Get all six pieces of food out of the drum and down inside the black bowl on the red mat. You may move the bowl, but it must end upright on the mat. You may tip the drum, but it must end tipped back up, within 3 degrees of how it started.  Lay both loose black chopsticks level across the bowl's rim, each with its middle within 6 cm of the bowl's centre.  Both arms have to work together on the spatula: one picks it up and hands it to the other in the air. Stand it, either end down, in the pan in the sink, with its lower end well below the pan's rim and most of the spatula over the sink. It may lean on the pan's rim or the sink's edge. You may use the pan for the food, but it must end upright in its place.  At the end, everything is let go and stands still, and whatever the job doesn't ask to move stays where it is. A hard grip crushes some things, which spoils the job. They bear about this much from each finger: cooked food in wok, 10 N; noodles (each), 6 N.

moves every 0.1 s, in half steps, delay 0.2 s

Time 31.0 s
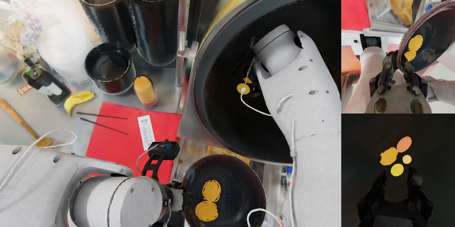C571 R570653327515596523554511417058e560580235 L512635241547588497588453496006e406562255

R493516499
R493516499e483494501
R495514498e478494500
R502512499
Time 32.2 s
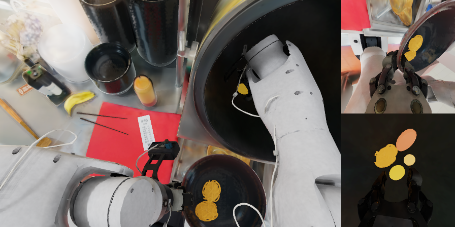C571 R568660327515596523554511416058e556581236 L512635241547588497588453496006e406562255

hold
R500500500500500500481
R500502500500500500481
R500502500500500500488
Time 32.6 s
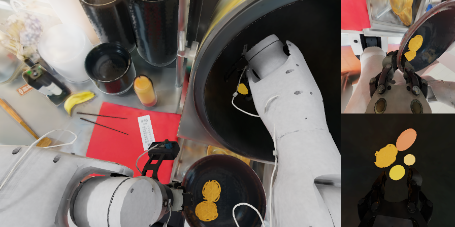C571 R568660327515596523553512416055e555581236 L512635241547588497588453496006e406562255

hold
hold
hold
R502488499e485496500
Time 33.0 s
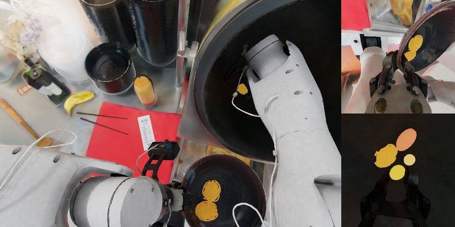C571 R568660327515596523553512416040e555581236 L512635241547588497588453496006e406562255

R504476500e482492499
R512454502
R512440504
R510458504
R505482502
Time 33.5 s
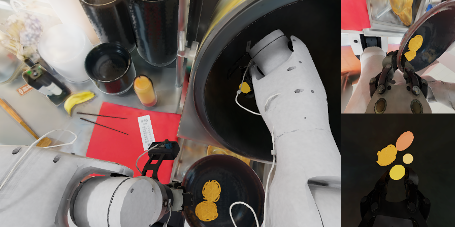C571 R569655326514597522554511416040e553580236 L512635241547588497588453496006e406562255

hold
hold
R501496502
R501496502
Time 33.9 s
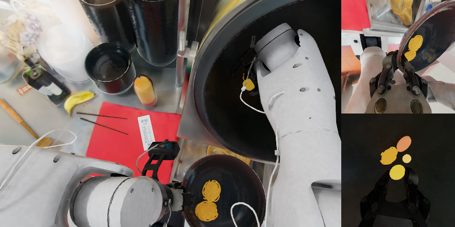C571 R570652326515596522554511416040e553579235 L512635241547588497588453496006e406562255

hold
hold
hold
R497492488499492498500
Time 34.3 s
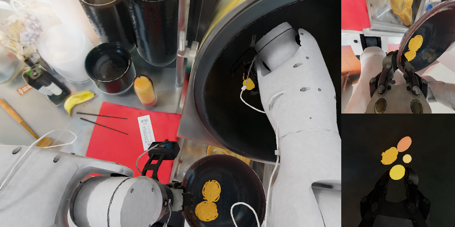C571 R570651327515596523553512416040e553578235 L512635241547588497588453496006e406562255

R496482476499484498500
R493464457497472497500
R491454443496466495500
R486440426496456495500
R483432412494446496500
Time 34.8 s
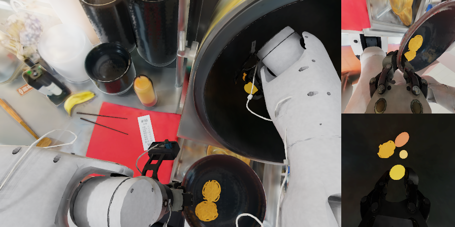C571 R569647320513596523566508425040e552570229 L512635241547588497588453496006e406562255

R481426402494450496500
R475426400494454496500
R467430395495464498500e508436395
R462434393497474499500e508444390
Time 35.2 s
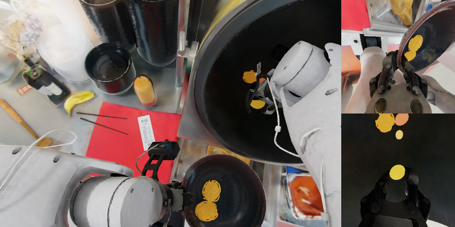C571 R566635302509597522588502453040e551554213 L512635241547588497588453496006e406562255

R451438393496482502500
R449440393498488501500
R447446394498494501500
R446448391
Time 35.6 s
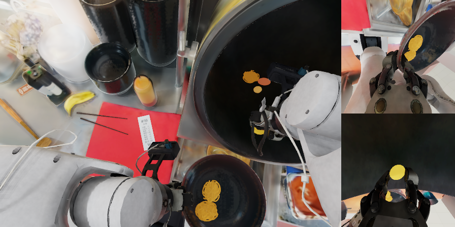C571 R558623280506598519595500469040e550543192 L512635241547588497588453496006e406562255

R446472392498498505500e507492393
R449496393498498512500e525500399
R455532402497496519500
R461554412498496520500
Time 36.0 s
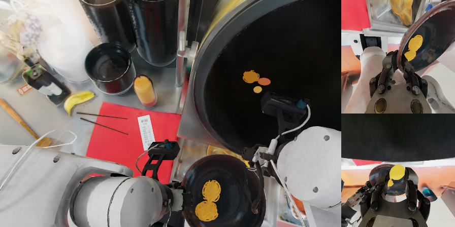C571 R548616258503599517595502470040e548540171 L512635241547588497588453496006e406562255

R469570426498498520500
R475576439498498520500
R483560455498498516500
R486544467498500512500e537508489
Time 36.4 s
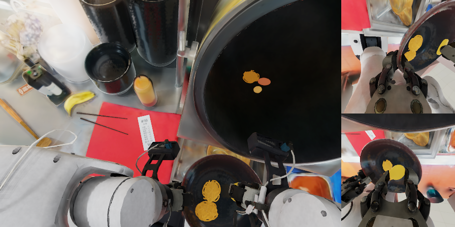C571 R541627242489598516595515471040e555541159 L512635241547588497588453496006e406562255

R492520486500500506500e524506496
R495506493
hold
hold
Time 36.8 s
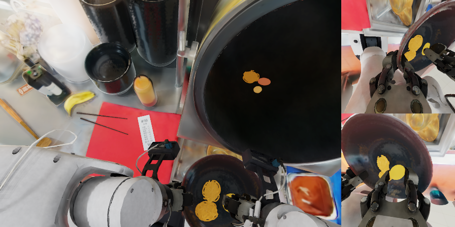C571 R539635237483597515593521471040e560543156 L512635241547588497588453496006e406562255

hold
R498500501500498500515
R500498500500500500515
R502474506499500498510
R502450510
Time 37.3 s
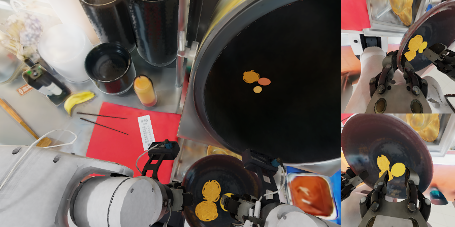C571 R539635237483597515594521472049e560543156 L512635241547588497588453496006e406562255

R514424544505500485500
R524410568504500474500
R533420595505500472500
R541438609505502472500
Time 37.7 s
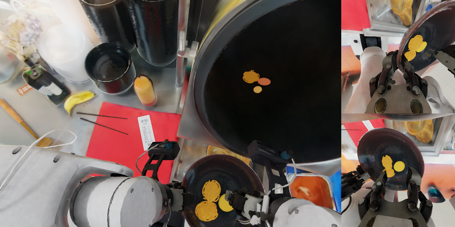C571 R541623242489598514595515472054e557542158 L512635241547588497588453496006e406562255

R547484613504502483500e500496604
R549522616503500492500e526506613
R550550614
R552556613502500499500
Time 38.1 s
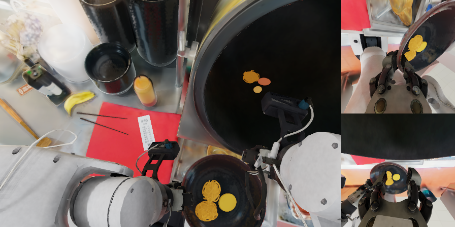C571 R550614263505598519596501472054e553540174 L512635241547588497588453496006e406562255

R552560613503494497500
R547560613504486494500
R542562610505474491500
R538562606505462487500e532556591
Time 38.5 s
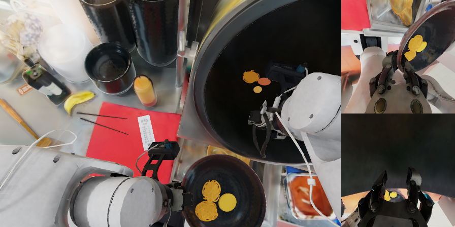C571 R560624287506597522597500476054e558545196 L512635241547588497588453496006e406562255

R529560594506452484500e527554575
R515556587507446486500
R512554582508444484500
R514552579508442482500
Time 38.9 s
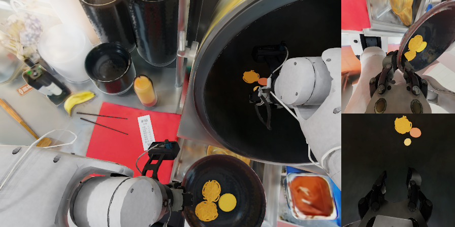C571 R568635307508595529599490506054e563555213 L512635241547588497588453496006e406562255

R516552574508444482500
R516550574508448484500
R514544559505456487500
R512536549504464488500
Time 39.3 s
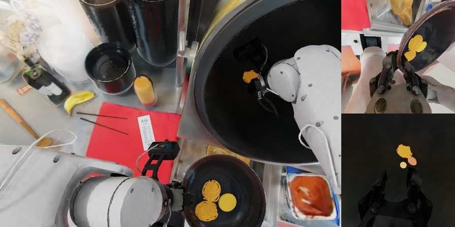C571 R571645324506592539586475545054e564565223 L512635241547588497588453496006e406562255

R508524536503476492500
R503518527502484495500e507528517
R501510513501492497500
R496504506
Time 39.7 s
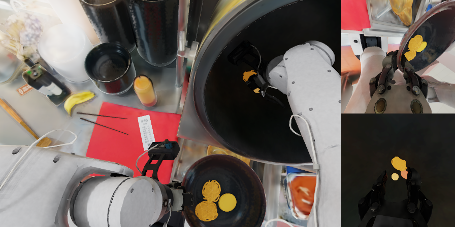C571 R573651332503591542571468563054e564573230 L512635241547588497588453496006e406562255

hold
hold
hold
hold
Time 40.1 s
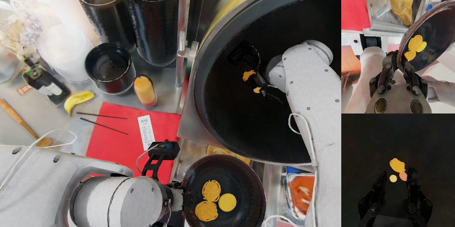C571 R573652334503590543569467565054e565575231 L512635241547588497588453496006e406562255

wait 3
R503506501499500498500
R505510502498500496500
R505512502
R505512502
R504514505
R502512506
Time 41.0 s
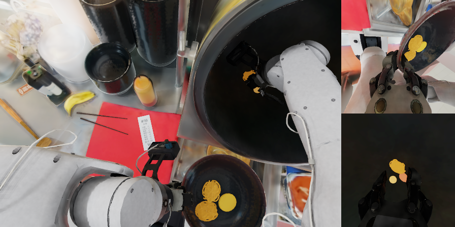C571 R574653334504591542569467565054e565576231 L512635241547588497588453496006e406562255

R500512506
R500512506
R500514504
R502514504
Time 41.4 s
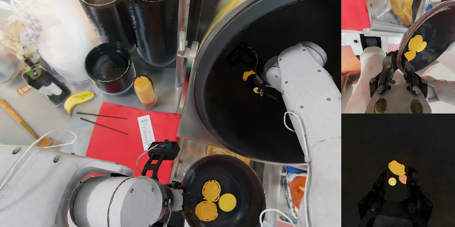C571 R574655335504591542569467565054e565578233 L512635241547588497588453496006e406562255

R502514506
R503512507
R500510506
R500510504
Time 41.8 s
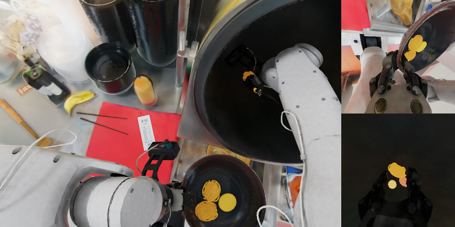C571 R574658336504591542569467565054e565580234 L512635241547588497588453496006e406562255

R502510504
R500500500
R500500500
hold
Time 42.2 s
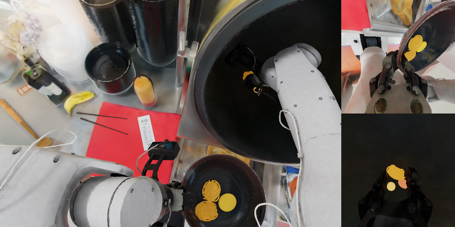C571 R575659337504590543569467564054e564582234 L512635241547588497588453496006e406562255

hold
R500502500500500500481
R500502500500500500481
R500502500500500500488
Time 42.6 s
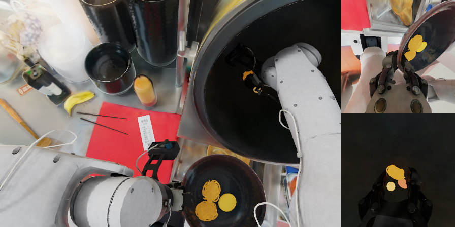C571 R575659337504591542569467565051e564582235 L512635241547588497588453496006e406562255

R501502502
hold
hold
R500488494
